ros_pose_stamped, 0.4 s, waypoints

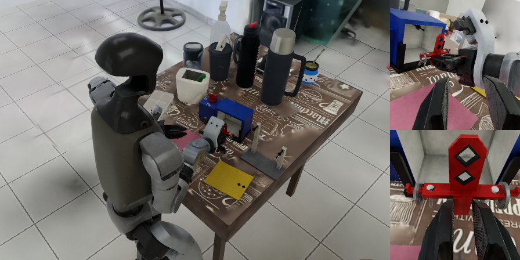R 321 -4 35, 88 25 -39, 28 -96 1, 14. L 194 50 96, 80 -59 -2, -56 -76 33, 30. Camera -240 -574 864, 43 56 -71, 79 -61 0
right_pose: {position: {x: 0.3213, y: -0.0042, z: 0.0354}, orientation: {x: -0.826, y: -0.123, z: -0.545, w: 0.073}}
right_gripper: {position: 0.0139}
left_pose: {position: {x: 0.1944, y: 0.0503, z: 0.0957}, orientation: {x: 0.705, y: -0.108, z: 0.620, w: 0.326}}
left_gripper: {position: 0.0300}

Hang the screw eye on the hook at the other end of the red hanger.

right_pose: {position: {x: 0.3310, y: 0.0019, z: 0.0342}, orientation: {x: -0.824, y: -0.123, z: -0.548, w: 0.074}}
right_gripper: {position: 0.0000}
left_pose: {position: {x: 0.1944, y: 0.0504, z: 0.0957}, orientation: {x: 0.705, y: -0.109, z: 0.620, w: 0.326}}
left_gripper: {position: 0.0308}
